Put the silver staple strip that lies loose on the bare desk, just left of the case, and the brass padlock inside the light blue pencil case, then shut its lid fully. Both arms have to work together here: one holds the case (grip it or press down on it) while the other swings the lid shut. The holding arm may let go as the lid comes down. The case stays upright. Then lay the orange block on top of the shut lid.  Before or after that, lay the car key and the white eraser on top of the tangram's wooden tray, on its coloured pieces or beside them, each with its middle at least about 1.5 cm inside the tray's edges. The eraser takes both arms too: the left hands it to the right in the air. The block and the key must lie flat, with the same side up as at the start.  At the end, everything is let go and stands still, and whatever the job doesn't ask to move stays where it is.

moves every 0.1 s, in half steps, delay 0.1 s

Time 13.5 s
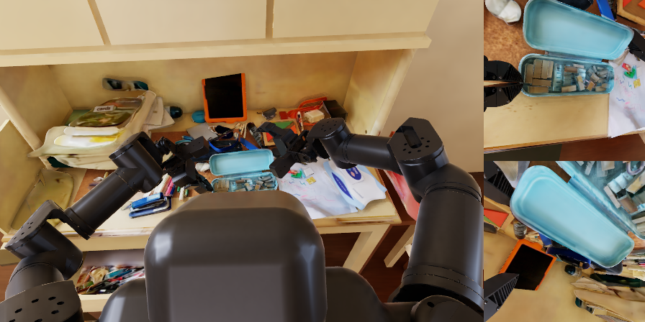C548 R515679438439546564454413519095e587607335 L470695395551586507513500401000e402639315

R501480460
R499486456
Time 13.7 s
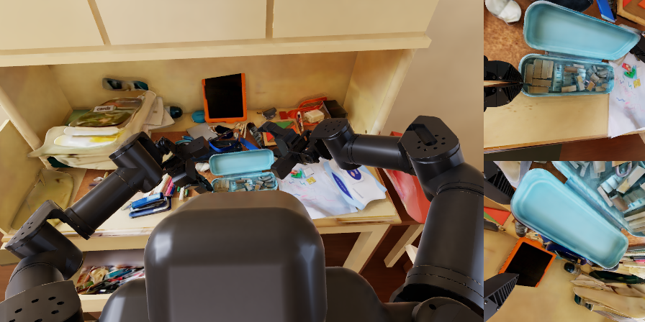C548 R515676435439546565454413519095e591604333 L470695395551586507513500401000e402639315

R497490456
R494494459
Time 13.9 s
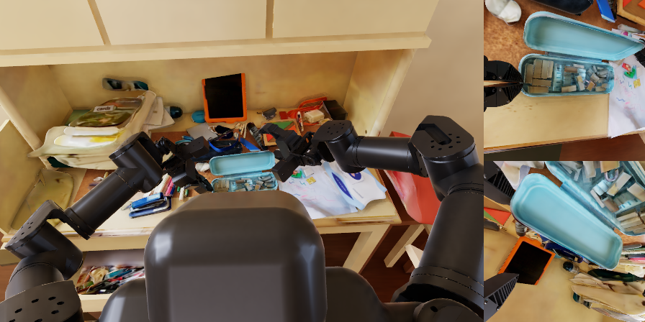C548 R516674431439546565454413519095e594602331 L470695395551586507513500401000e402639315

R494498462
R493504467
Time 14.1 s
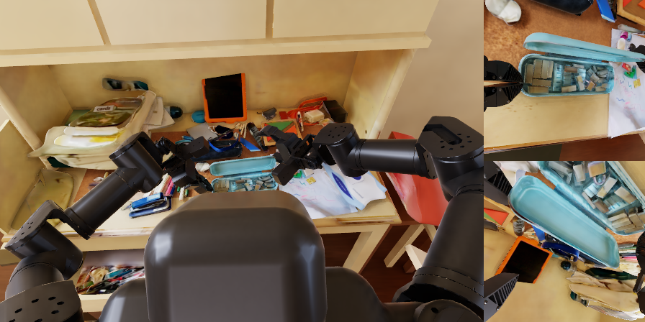C548 R515674426439546564454413518095e597601330 L470695395551586507513500401000e402639315

R492508471
R491510473
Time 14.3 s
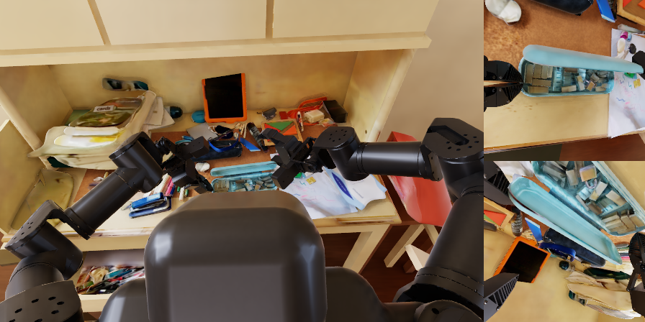C548 R514674424439546564454413518095e598600329 L470695395551586507513500401000e402639315

R493512477
R495514481 L490492497500498500500
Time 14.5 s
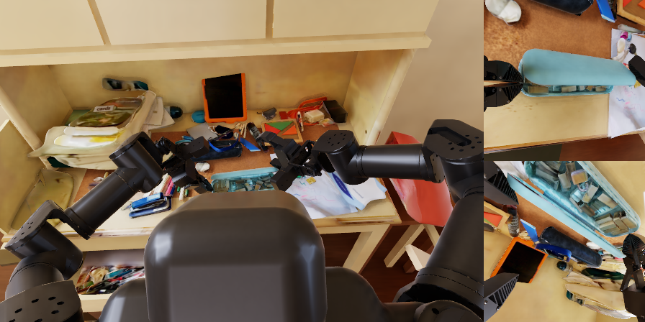C548 R513675421439546564454413519095e599600328 L470695395551586507513500401000e402639315

R495516483 L483480496499494502500
R495520483 L451458494499482502500
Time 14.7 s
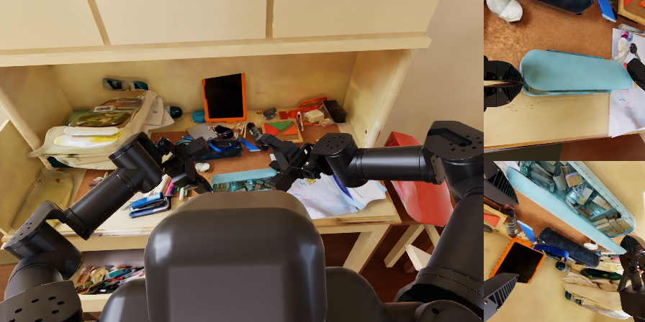C548 R512676420439546564454413518095e599601328 L468695394550586507516499401000e400638314

R497522482 L427440493499472502500
R498524486 L403432490499464504500
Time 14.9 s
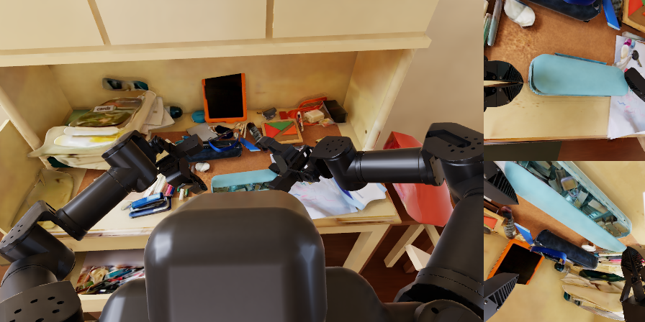C548 R512677419439546564454413518095e599601328 L463691393549586510522498403000e397637312

R500526490 L398428483498462506500
R501522496 L389436475498460506500
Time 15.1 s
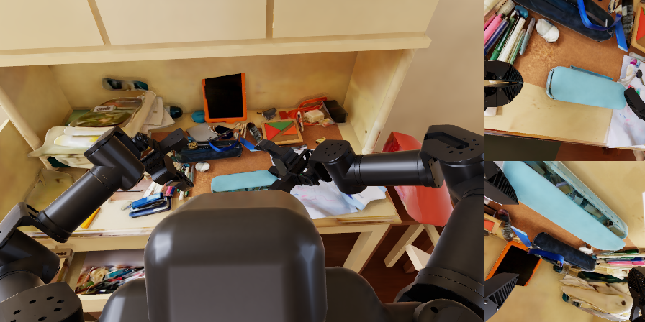C548 R512680417439546564454413519095e599602328 L450683391544588516539497408000e390634308

R501518498 L386448470499460504500e454488448
R502510501 L381470464498460503500e458498441
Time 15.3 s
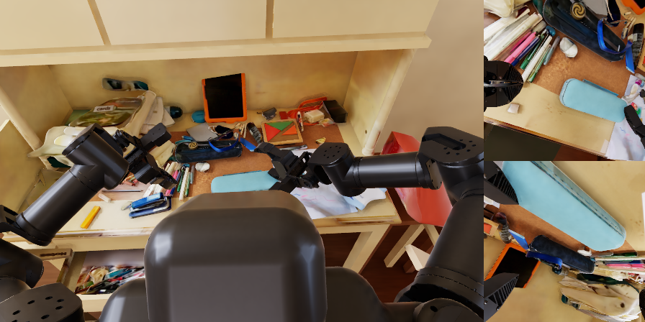C548 R512681417439546564454413518095e599603329 L441679389541589521549498413000e387632304

R503510500 L382484459496460502500
R504494498497502500500 L378492457496460505500
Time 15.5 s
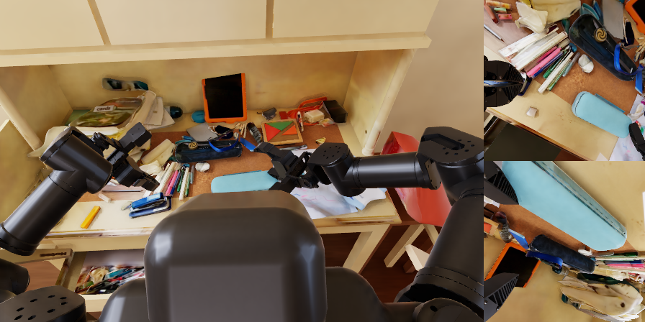C548 R511681418439546564454413518095e599603329 L426677384535590526564497424000e381632296

R507480498494504501500 L378494457496460505500
R523478506481520518500 L377496456496460505500
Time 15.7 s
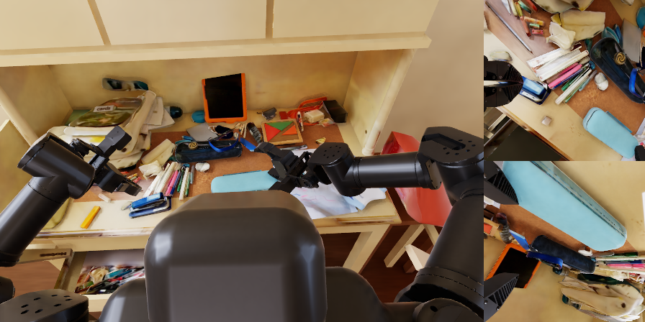C548 R512681417439547564454413520095e599603328 L416676381531591529572497431000e379632292

R536480516470536535500 L377496456496460505500
R549500519459548544500 L377496456496460505500
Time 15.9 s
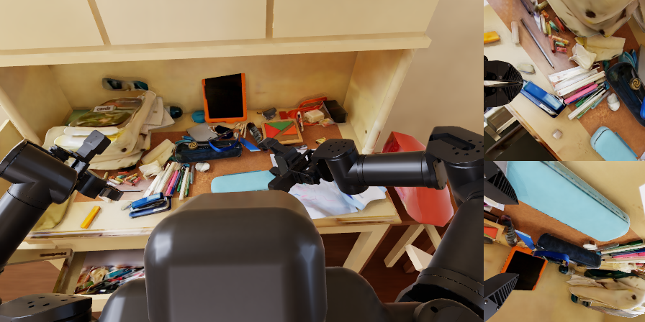C548 R515678419441547566465412532095e602603327 L404676377525592531582497442000e376631286

R553510520454552551500 L375496454496458505500
R558512521453554552500 L379500462496460505500
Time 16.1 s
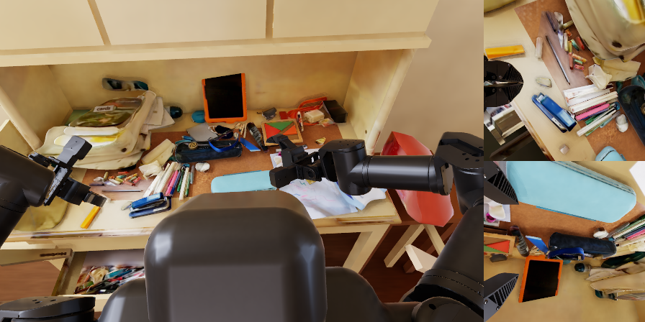C548 R522679421446549569495417555095e605606324 L389677371517593534591498458000e372626279

R561510523452556551500 L393510471496466505500
R559510522452556551500 L442526487498480503500
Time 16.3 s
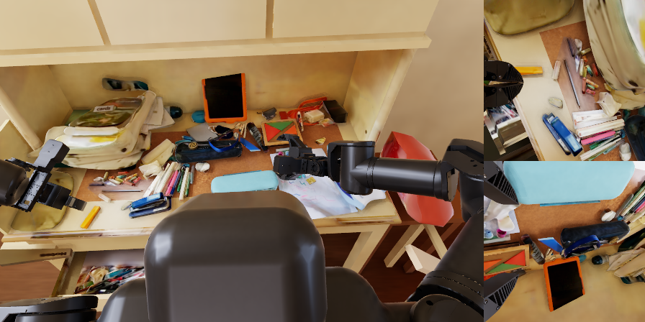C548 R527680422450551570516426565095e607608322 L380677369513593534594499467000e371624276

R561510523454556551500e512526484 L478528503499492502500
R563512524454556551500 L499518504e497488500
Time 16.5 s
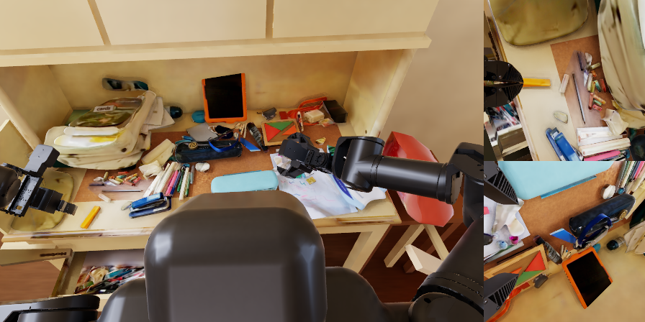C548 R534682425456556570549449571095e608611320 L375681368510594534596500473000e371624274

R560514525453556552500 Le492474497
R555518524458550546500 L493492502
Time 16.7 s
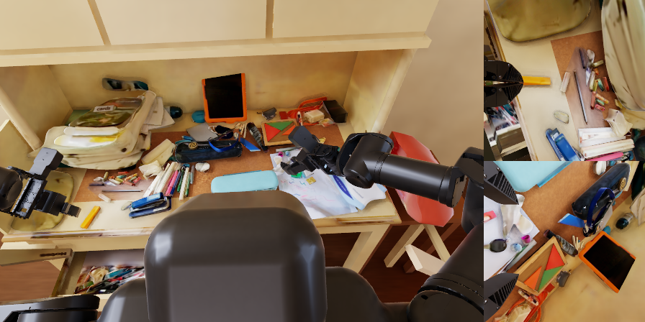C548 R540683427459560569571474565095e609613320 L375682368510594534596500473000e370623274

R551522520464544538500 L499494502
R531528512477526523500 L500494503
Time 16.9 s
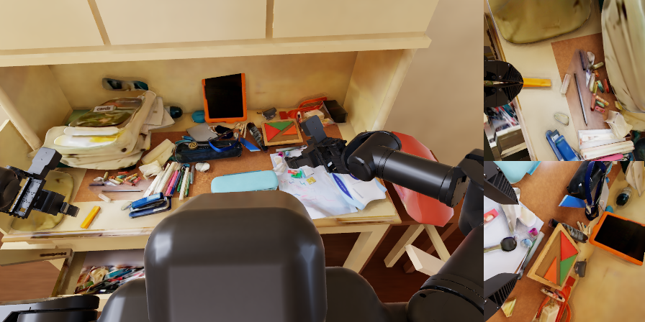C548 R545686429461563567584494554095e608614320 L375682368510594533596500473000e370622274

R515530507490510510500 L500494503e492474497
R503522500496504505500 L499496502e492474497
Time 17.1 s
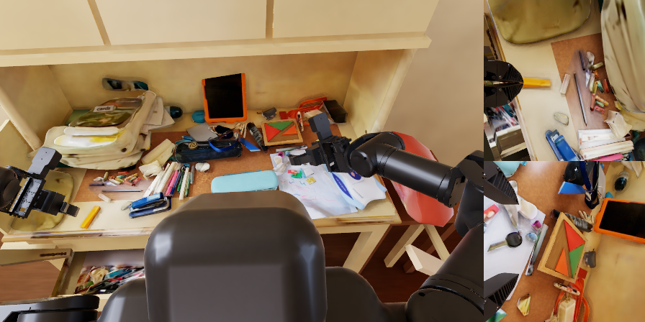C548 R547689430461564566586499551095e608615320 L376682368510593534596499473000e370621274

R500508500 L493498499
hold
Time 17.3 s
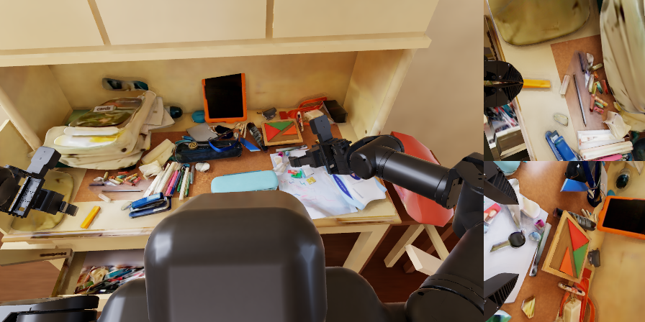C548 R547690430461564566586500550095e607616320 L374682368509594534596500473000e369619274

hold
hold
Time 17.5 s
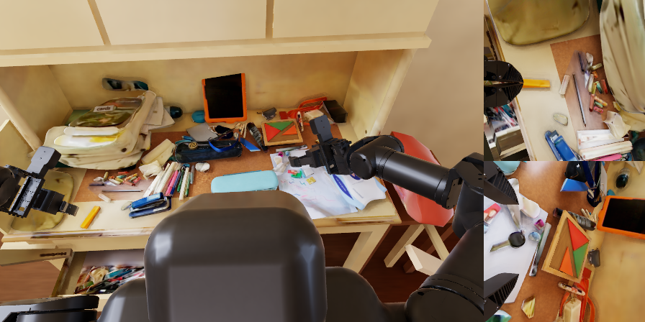C548 R547690430461564566586500550095e607616320 L375682368510594534596500473000e369619274

hold
hold
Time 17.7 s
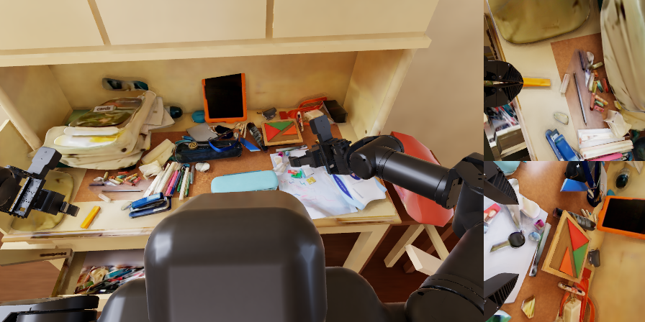C548 R547690430461564566586500550095e607616320 L375682368510594534596500473000e369619274

hold
hold
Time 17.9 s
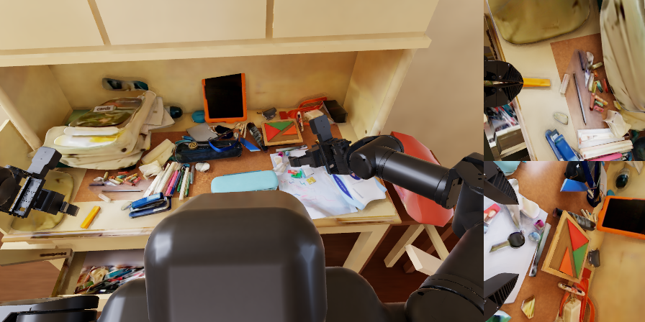C548 R547690430461564566586500550095e607616320 L375682368510594534596500473000e369619274

hold
R495506509500500500460 L501508508500500500536
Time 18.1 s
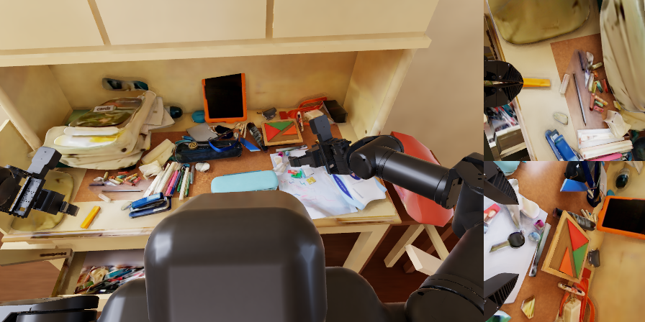C548 R547690430461564566586500550095e607616321 L375682368510594534596500473000e369619274

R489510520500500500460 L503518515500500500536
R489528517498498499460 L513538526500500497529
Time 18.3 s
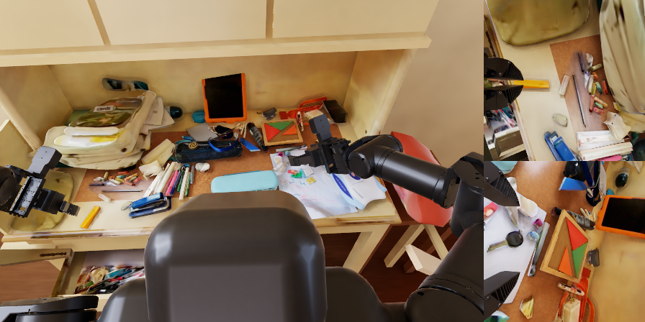C548 R546690431461564566587500550084e606617321 L374683369509594534596501473016e370620275

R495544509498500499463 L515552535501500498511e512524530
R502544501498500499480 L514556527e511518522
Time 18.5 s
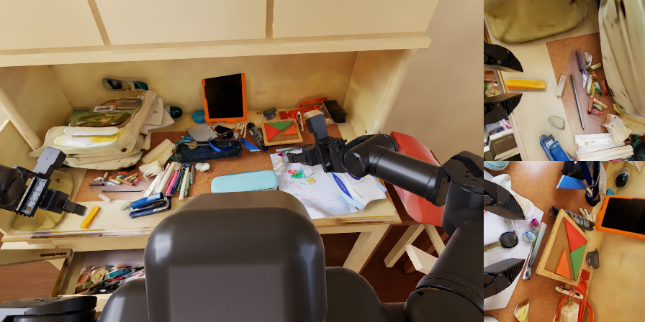C548 R545693434461564566586500550051e603619323 L376689373510593535596500473035e371623277

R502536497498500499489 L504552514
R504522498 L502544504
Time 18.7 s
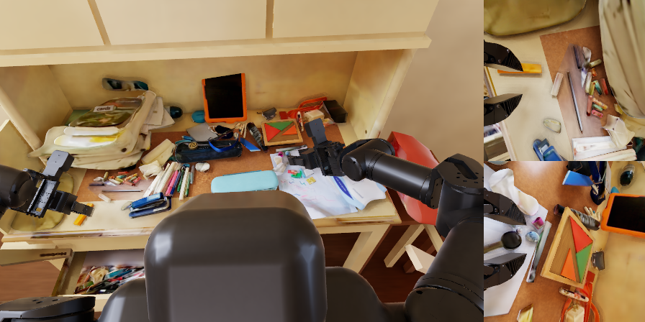C548 R545697434461564566586500550041e602620324 L376693375509593535596500473035e372625279

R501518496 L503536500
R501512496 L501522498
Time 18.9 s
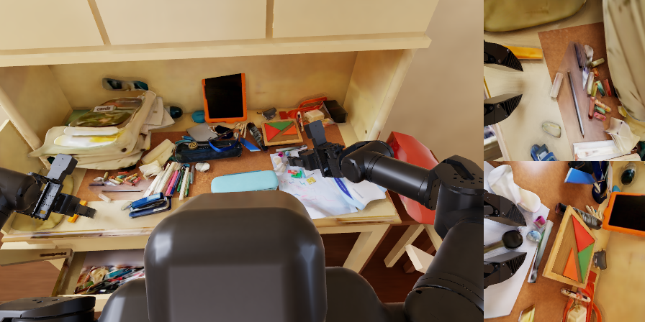C548 R545698434461564566587500550040e602621324 L377696375510593535596500473035e372626279

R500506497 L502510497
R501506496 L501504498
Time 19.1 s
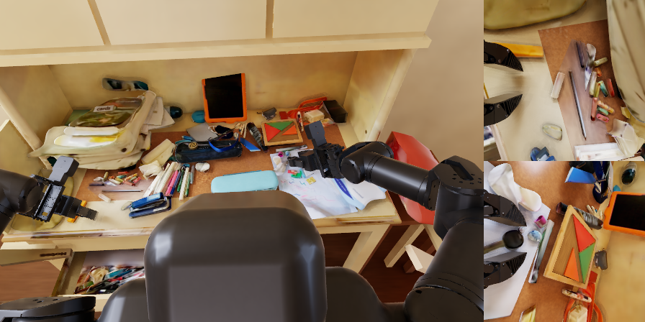C548 R545698434461564566587500550040e602621324 L377698375509593535596500473035e372626279

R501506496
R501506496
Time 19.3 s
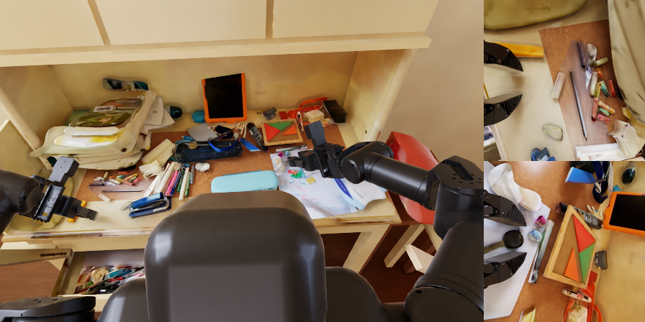C548 R545698434461564566586500550040e602621324 L377698375510593535596500473035e372626279

R502506497
R500506497
R500506497
R501506498
R501504498
R500504497 L500484500500500500494
R500504497 L499468502500500500494
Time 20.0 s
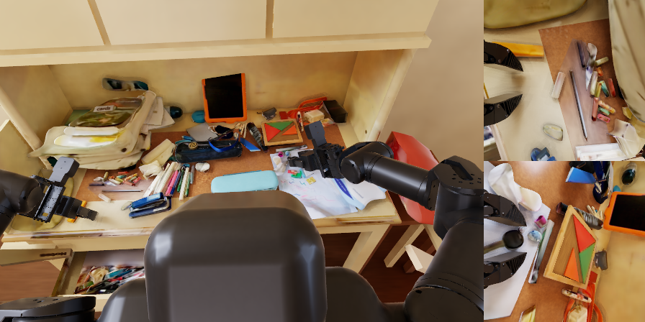C548 R545698434461564566586500550040e601621324 L377698375510593534596500473034e372626279

R501504498 L472466519500500500495
R501504498 L447474537
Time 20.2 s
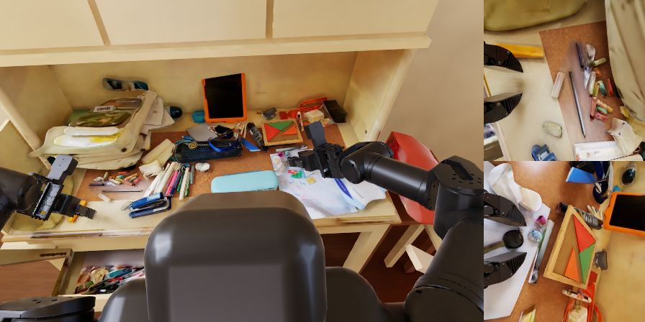C548 R545698434461564566586500550040e601621324 L376695375510593534596500473031e372625280

R500504497 L440496539500496500500
R500504497 L447510537
